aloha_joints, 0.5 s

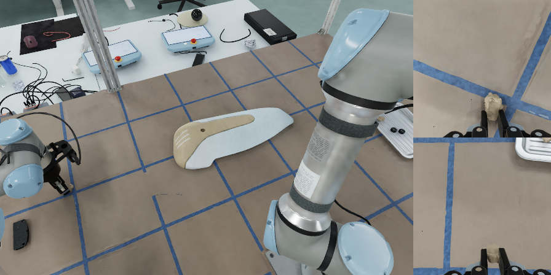R joints 43 -68 109 -144 -100 41, 481 -765 88, 1 -30 -95, -100 -1 0, 17. L joints -88 -117 -110 -43 90 69, 567 268 13, 0 0 -100, -92 -39 1, 16. Camera -3 1 828, 56 -26 -79, -41 -91 0
[-1.535, -2.043, -1.915, -0.749, 1.574, 1.205, 0.18, 0.751, -1.183, 1.894, -2.518, -1.747, 0.724, 0.19]

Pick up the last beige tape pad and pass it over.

[-1.535, -2.043, -1.914, -0.749, 1.574, 1.205, 0.00, 0.505, -0.994, 1.893, -3.023, -1.826, 0.428, 0.00]
